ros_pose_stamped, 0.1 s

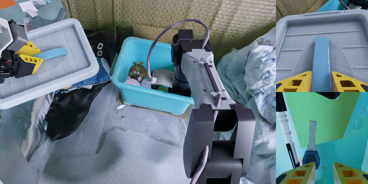R 460 -79 44, 4 -2 -100, 100 -6 4, 20. L 379 291 262, 54 -64 -54, -80 -58 -12, 22. Camera 110 -15 704, 45 9 -89, 20 -98 0
right_pose: {position: {x: 0.4596, y: -0.0795, z: 0.0437}, orientation: {x: 0.727, y: 0.687, z: 0.006, w: 0.019}}
right_gripper: {position: 0.0201}
left_pose: {position: {x: 0.3786, y: 0.2914, z: 0.2620}, orientation: {x: 0.769, y: -0.425, z: 0.446, w: 0.169}}
left_gripper: {position: 0.0222}

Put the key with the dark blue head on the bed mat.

right_pose: {position: {x: 0.4561, y: -0.0647, z: 0.0360}, orientation: {x: 0.727, y: 0.686, z: 0.017, w: 0.006}}
right_gripper: {position: 0.0382}
left_pose: {position: {x: 0.3785, y: 0.2913, z: 0.2623}, orientation: {x: 0.769, y: -0.425, z: 0.446, w: 0.169}}
left_gripper: {position: 0.0114}
